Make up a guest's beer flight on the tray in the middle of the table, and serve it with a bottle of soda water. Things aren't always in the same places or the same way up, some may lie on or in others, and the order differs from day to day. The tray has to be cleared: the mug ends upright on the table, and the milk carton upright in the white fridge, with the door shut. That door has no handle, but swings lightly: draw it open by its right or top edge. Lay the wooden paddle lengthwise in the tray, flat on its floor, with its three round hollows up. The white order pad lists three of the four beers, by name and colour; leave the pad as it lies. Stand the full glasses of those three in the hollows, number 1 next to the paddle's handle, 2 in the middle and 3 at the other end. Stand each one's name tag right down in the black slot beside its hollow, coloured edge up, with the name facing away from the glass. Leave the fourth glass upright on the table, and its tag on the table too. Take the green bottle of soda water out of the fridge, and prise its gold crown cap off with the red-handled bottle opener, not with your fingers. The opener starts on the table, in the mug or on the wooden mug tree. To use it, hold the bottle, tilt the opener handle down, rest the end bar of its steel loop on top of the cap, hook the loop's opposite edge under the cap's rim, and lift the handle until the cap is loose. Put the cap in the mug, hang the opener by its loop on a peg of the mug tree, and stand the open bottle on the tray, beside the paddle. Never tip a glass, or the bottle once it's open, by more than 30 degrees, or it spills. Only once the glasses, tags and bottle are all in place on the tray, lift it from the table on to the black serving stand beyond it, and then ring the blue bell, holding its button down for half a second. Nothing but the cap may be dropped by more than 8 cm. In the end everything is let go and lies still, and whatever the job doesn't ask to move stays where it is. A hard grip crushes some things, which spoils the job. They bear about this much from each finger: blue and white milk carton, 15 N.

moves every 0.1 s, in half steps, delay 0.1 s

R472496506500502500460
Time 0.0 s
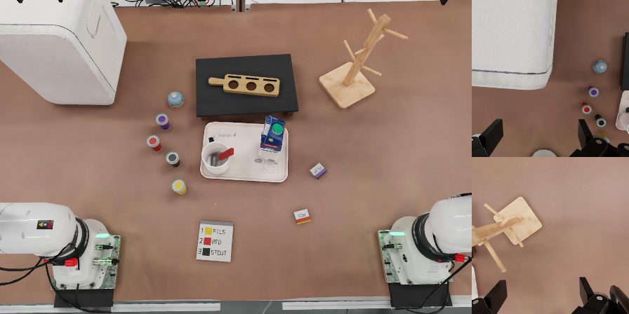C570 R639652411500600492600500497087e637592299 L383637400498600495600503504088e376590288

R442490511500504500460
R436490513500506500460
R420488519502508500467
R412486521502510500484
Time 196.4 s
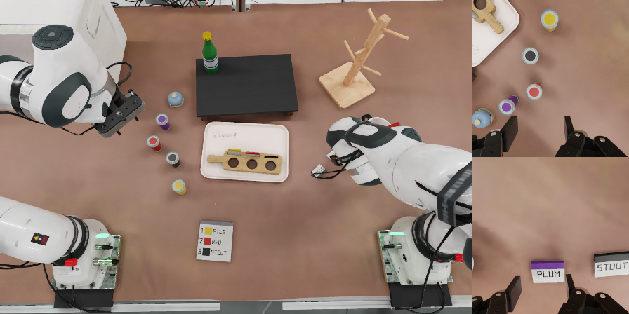C570 R586753350482595526421502438057e596601269 L418697349499600501429500429058e369595243

R494494486
R490496484494500504500
R488500486494502506500
R490500490496502504500
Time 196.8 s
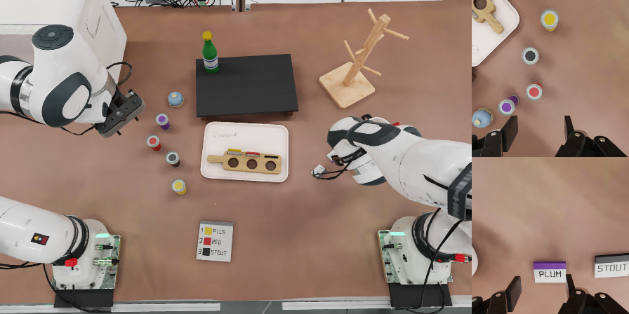C570 R586753349482595525422502437057e598599270 L418697349499600501429500429058e369595243

R494500494
hold
hold
R502500504
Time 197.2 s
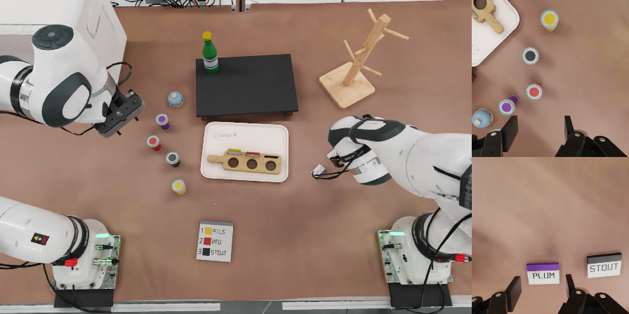C570 R585753347481595524422500438057e601598272 L418697349499600501429500429058e369595243

R502500504
R502500504
R502500506
R502500506
R502500506
R502502506
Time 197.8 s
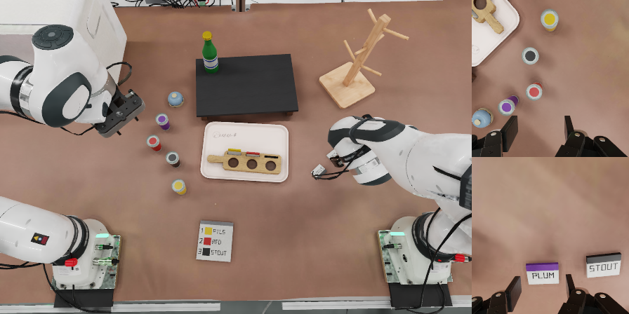C570 R585752347481595524422499438057e601598272 L418697349499600501429500429058e369595243

R502502506
R502502506e494504498
R502502504e494504498
R500502504
R502500506
R500498506e500500506
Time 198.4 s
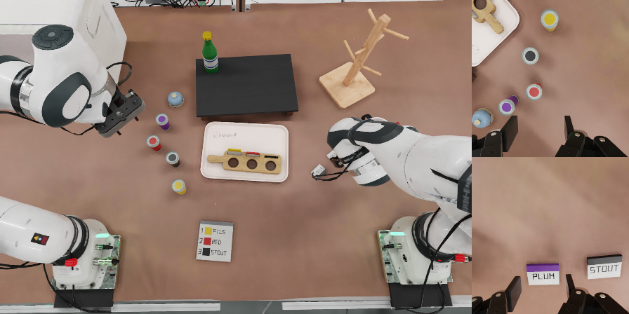C570 R585753347482595524422501437057e600598272 L418697349499600501429500429058e369595243

R494496508502494500500e506496506
R484492508502484500500e510494506
R474486508504468498500e514492502
R466482510506454496500e520490500
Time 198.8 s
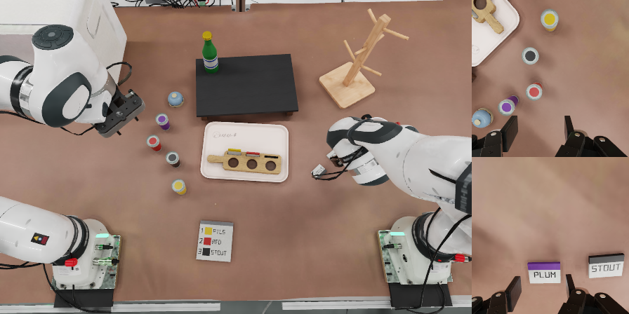C570 R585752348482595524423502436057e600598272 L418697349499600501429500429058e369595243

R456476508506440494500e528488498
R446472503506428494500e534484496
R438470495506418494500e540482498
R434470489508410494500e544480500
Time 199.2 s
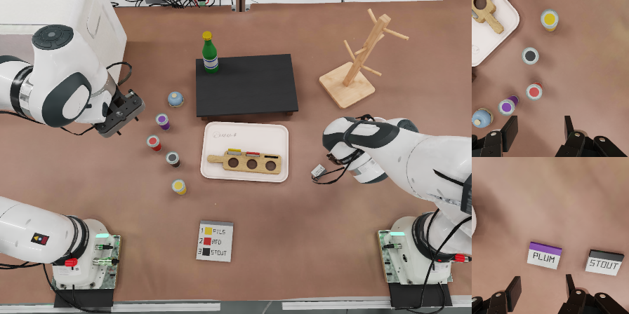C570 R579749351480595524444509418057e601598270 L418697349499600501429500429058e369595243

R432470481508400492500e548478506
R430472475508392490500e552476512
R430474469508386490500e556476521
R430478461508380490500e560474529
